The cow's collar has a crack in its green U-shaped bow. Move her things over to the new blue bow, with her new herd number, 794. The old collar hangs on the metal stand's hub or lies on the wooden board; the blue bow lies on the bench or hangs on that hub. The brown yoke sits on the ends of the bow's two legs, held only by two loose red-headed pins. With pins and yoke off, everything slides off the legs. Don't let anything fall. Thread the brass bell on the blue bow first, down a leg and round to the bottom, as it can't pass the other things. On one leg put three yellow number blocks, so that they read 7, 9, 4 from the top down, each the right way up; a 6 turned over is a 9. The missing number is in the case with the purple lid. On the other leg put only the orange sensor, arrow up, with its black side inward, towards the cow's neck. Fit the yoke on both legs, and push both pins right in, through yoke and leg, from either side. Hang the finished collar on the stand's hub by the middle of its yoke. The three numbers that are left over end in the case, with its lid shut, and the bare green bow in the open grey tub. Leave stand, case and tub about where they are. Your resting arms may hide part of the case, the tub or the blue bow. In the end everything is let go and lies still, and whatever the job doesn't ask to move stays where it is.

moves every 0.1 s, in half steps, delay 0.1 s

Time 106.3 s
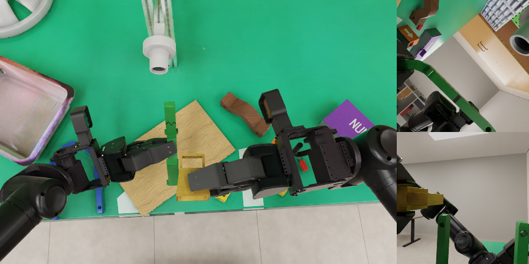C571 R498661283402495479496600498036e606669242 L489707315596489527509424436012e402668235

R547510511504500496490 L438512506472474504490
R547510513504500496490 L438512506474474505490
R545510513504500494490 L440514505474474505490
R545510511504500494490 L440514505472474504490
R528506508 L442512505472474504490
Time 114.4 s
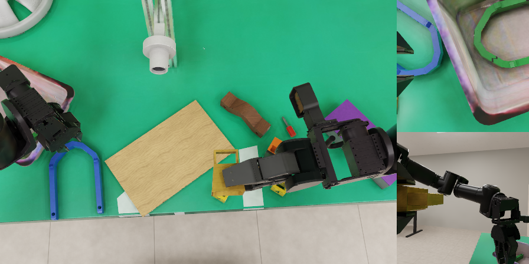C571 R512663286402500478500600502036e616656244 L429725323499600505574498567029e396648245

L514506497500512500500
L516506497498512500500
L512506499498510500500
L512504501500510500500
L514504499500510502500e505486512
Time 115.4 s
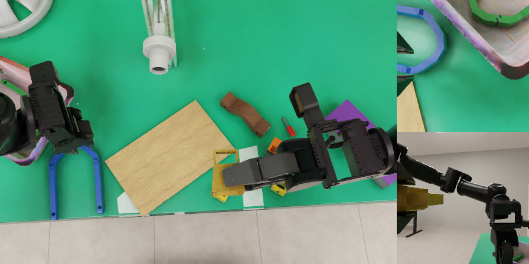C571 R512663286402500478500600502036e616656244 L435728321500600503595499531029e402644252

L496494506500568504500
L498492506500566504500
L502492506500568502500
L504492504500570502500
L506492502500570504500
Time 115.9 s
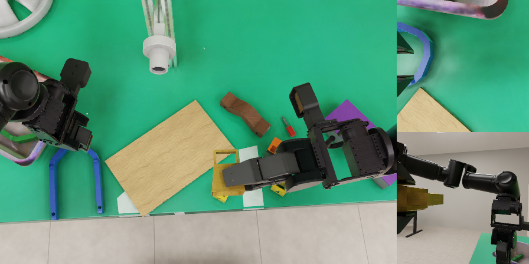C571 R512663286402500478500600502036e616656244 L434728321500600503595501470029e411637261

L504494498500572504500
L502496498500572504500
L494496498500572506500
L494498498502572504500
L494498498500570504500
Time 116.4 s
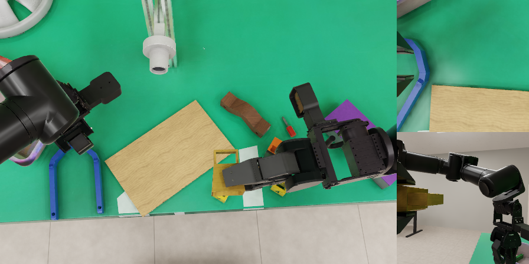C571 R512663286402500478500600502036e616656244 L436727322501600503558502418029e409628261

L492498496500568506500
L494498498500570504500
L492498496500570504500
L490498497500568504500e479490485
L494498498500568504500e481496487
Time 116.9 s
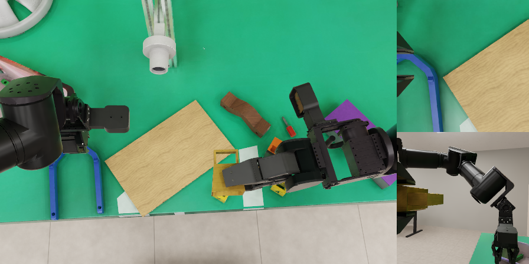C571 R512663286402500478500600502036e616656244 L435727322500600504497504400029e405621259

L496502498500566502500
L494502498498566502500
L490498501500566504500
L490498503500538502500
L496498502500510500500
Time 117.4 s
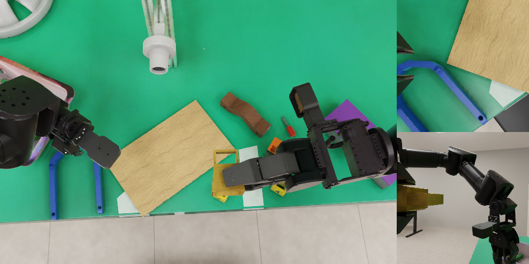C571 R512663286402500478500600502036e616656244 L435727321500600503442502419029e403620257

hold
hold
hold
hold
L498530506
L496560508
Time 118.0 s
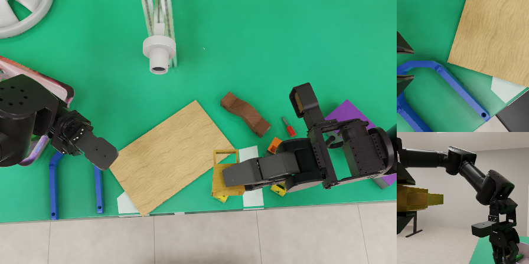C571 R512663286402500478500600502036e616656244 L435728322500600504440503420029e403621257

L496556500
L496558500
L498566506500498500500
L500550500
L502528496
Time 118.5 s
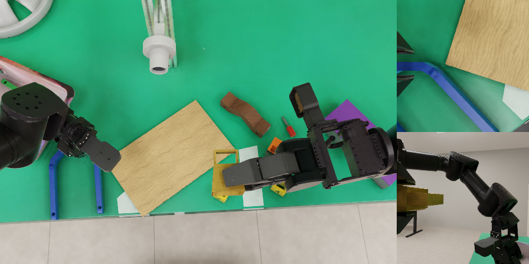C571 R512663286402500478500600502036e616656244 L433742323500600504441503419029e408628260

L504516500
L504512498500500500471
L504506498500500500471
L502502500500500500481
L502502500500502500489
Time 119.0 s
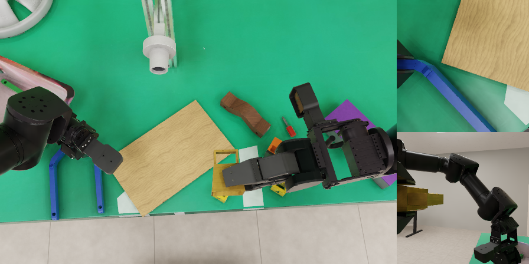C571 R512663286402500478500600502036e616656244 L433745323499600504441503419012e409631261

L502502500500502500489
L502502498500500500489
L512464497494496494490
L520428495491490487490
L532426506489484481490
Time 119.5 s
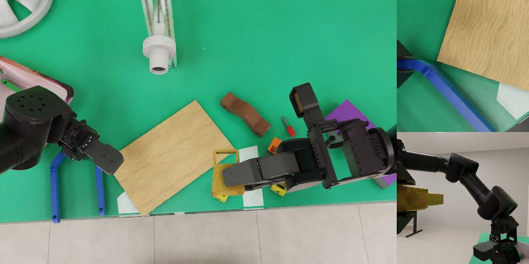C571 R512663286402500478500600502036e616656244 L435742321502600500443501418012e409631261

L540452506485480477490
L544472500481480475490e502524500
L542480498479480475490e504530500
L544482497480478473490
L542482496481478475490
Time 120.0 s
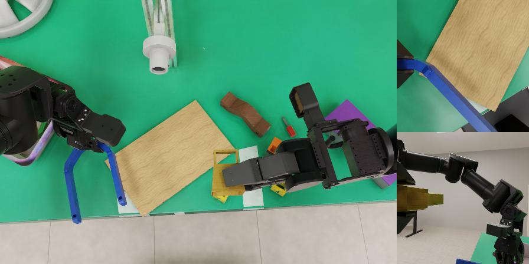C571 R512663286402500478500600502036e616656244 L446731321524596486458498409012e408631260

L544480497481480475490
L544480497479480475490
L544480498480478473490
L542480498481478475490
L540482496481478475490
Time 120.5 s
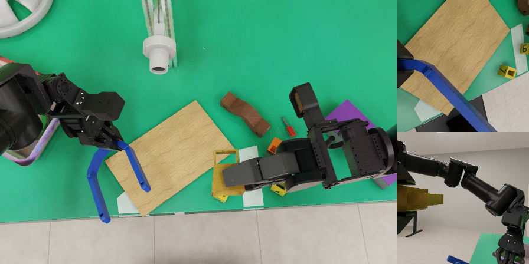C571 R512663286402500478500600502036e616656244 L457726320549584477475488404012e411637260

L544480495479480475490
L542480494479480475490
L544480497479480475490
L542480496479478475490
L542480496479478475490
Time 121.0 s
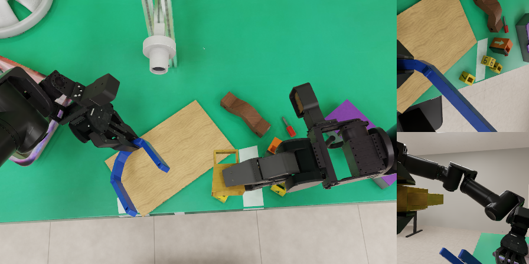C571 R512663286402500478500600502036e616656244 L469721318571565474489474404012e412642260

L542480494481480475490
L542480494479480475490
L542480494479478475490
L542480496479478475490
L540478494480480473490
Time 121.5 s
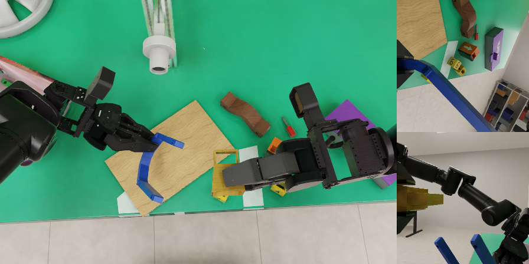C571 R512663286402500478500600502036e616656244 L480716317588543480500458409012e411647258

L542478494480480473490
L542480494479480475490
L542480492479480475490e489532477
L536480494481480477490e489532475
L530482496485482477490
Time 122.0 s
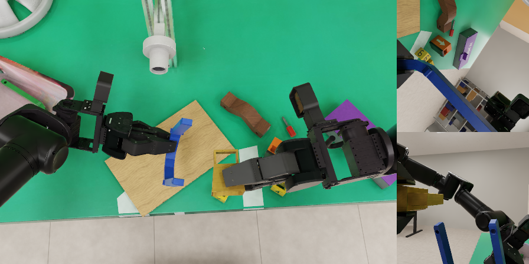C571 R512663286402500478500600502036e616656244 L491711316598519492505442419012e410653254

L524486495489488483490
L514492497493494490490
L512490499494494492490
L512490501494494492490
L514490499494494492490
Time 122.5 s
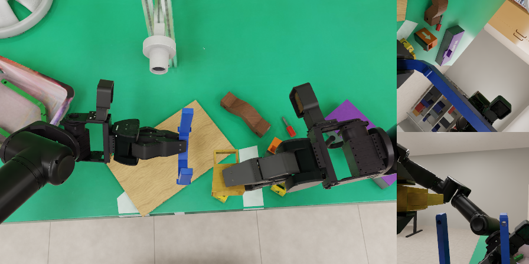C571 R512663286402500478500600502036e616656244 L496708316600508500505434425012e409657251

L512490501494492492490
L514490499495494490490
L512490499495494490490
L508492500496496494490
L502494500
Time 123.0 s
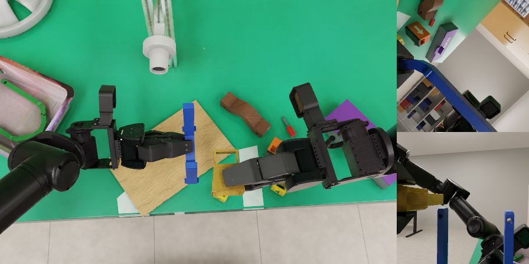C571 R512663286402500478500600502036e615656244 L500707315600501505504430429012e409659249

L498494504
L498496502
L500496502
L500496502
L500496502
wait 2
R470500498
R442498497500498500490
R429498488
R430500490502496500490
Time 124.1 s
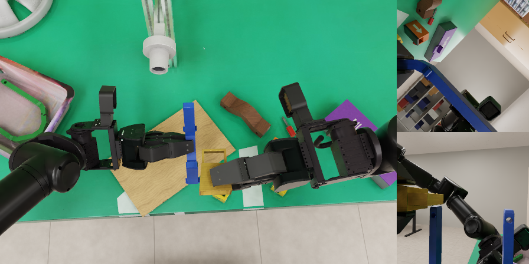C571 R505664286402501478501600502036e613657245 L500706315600500506504430429012e409659249

R458516494
R482528495
R498552498
R498562498
R498570498
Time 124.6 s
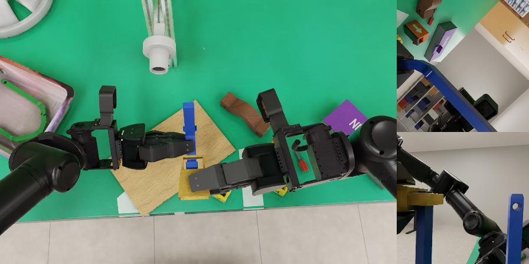C571 R498671285403502477501600504036e608662247 L500706315600500506504430429012e409659249

R498572498
R498560500
R498558500
R498564500
R496554498
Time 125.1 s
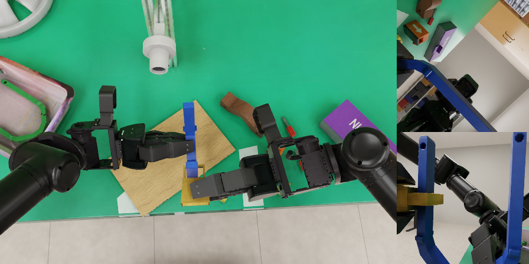C571 R499688285403502477501600504036e604667246 L500706315600500506504430429012e409659249

R496542498506500500490
R496542498516500501490
R496538500526500503490
R496538500534498504490
R498542502536500500490 L502496498
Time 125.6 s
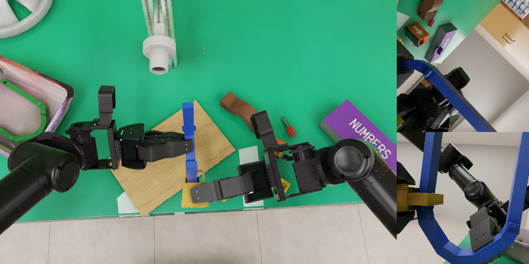C571 R498698286403502477498598518036e602671244 L499707316600501506505430429012e409659249

R500544504536500498490 L504494498
R504538504536500500490 L504498498
R498522504538500504490 L498504500
R498522506536500504490 L498504500
R498524508536498502490 L498504500
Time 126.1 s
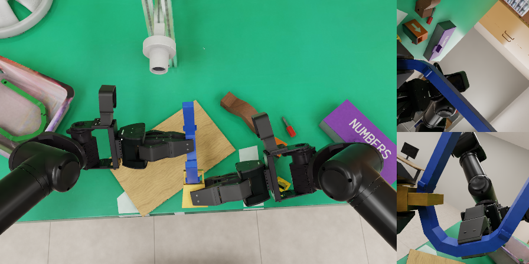C571 R498706288403509479497586551036e603672241 L500706316600499506504430429012e409659249

R497526514536498502490
R497528518534500504490
R497532524532500504490
R495536526530500504490
R493528526532500504490
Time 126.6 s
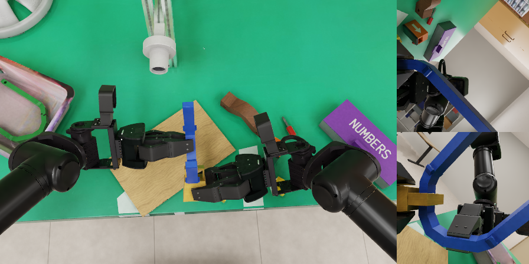C571 R499713293402513482495566575036e602674240 L500706316600500506504430429012e409659249

R493522522536500502490
R493516520536500504490
R495514518536498504490
R495514520536498504490
R495512522536500504490e476520493
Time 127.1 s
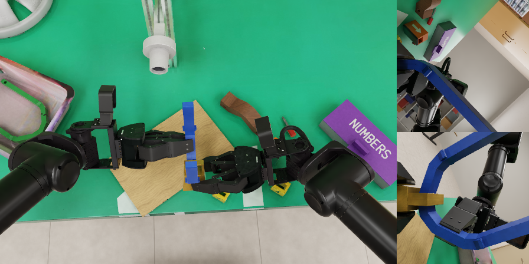C571 R498717300402516486493537593036e599677239 L500706316600500506504430429012e409659249

R493508512520500501490e482516493
R493504510518502503490
R495502514524500503490
R495506516522500503490
R495506514522500503490
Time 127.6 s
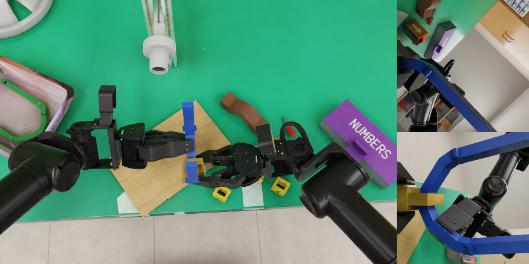C571 R498719303402517490492515599036e595679239 L500706316600500506504430429012e409659249

R495502516522500503490
R495502516522500503490
R495502514516502501490
R496500508508502500490
R498498502
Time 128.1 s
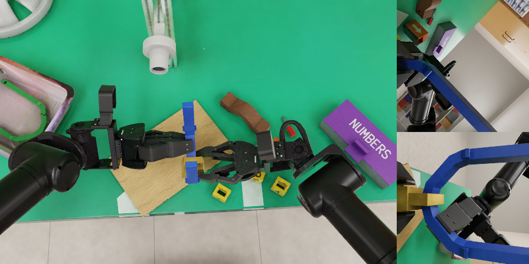C571 R497720306402517493492498600036e591681240 L500706316600500506504430429012e409659249

R498496502
R498498502
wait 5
R498500500500500500521
R500500500500500500521
R500500500500500500517
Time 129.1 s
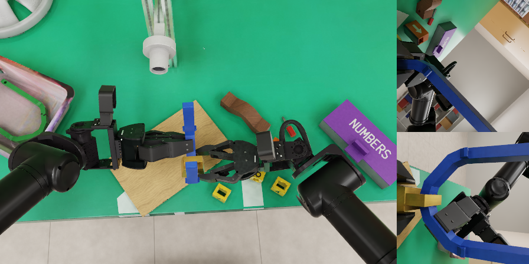C571 R497720307402517493493497600044e591681240 L500706315600500506504430429012e409659249

R500502498498500500505 L502496502
L502496502
hold
hold
R530496500
R560492501
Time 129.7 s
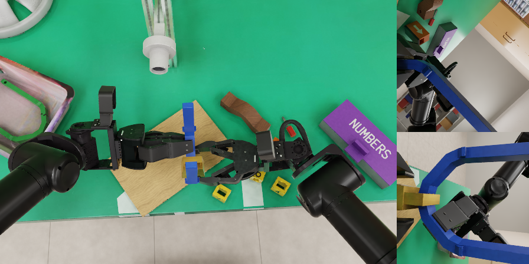C571 R497719306402516493492498600055e592680239 L500707315600500506504430429012e409659249

R580494509500504496500
R550498505
R550502497498508492500
R563506490497514488500
R577510490497518486500
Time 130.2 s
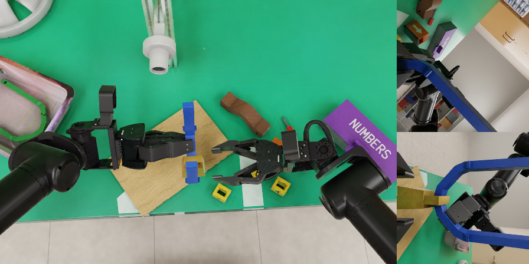C571 R511718307402520497497499600055e601677236 L500706316600500506504430429012e409659249

R573514484495518484491
R573516482493520482491
R565512484495518484494
R565514482495518482500
R569516482493520482500
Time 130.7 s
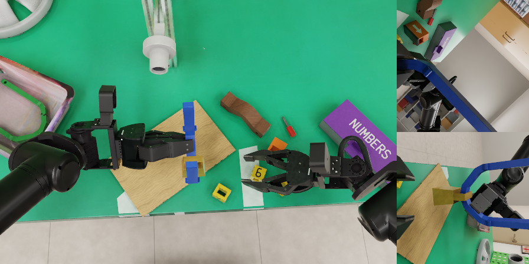C571 R528721304407533513514502599047e617668226 L500706316600500506504430429012e409659249

R563514484495516484500
R563518482495518482500
R567522482493522480500
R555520481495516484500e528464470
R547524483495516486500
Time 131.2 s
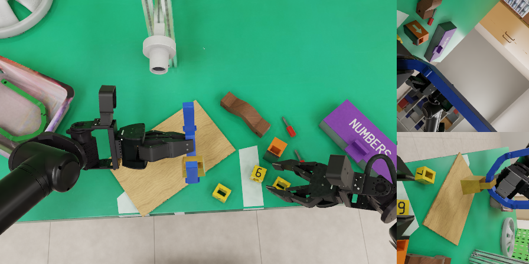C571 R543725301416548527532503595047e627657218 L500706316600500506504430429012e409659249

R545528483495518484500
R543528480495516484500
R527516487496508492500
R521516489496508494500
R520518493498510492500
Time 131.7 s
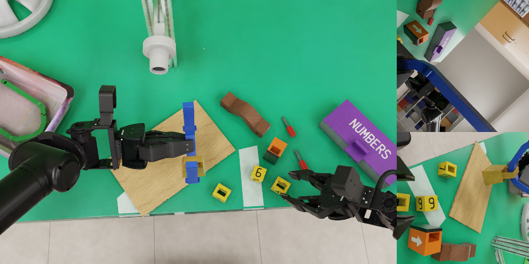C571 R552730298426557535544502590047e631652214 L500706316600500506504430429012e409659249

R519518491496508492500
R515514491496506494500
R512512493498506494500
R512512493498506494500
R512514493498504496500
